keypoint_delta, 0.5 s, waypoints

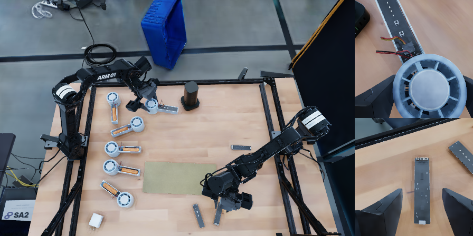R 171 987 69, -18 79 -59, -95 1 30, 39. L -124 962 516, 48 82 -32, -57 1 -82, 59. Camera 1035, 0 91 42, 100 0 0

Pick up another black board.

R499499500505500499496500501 L477513599504502511491500482
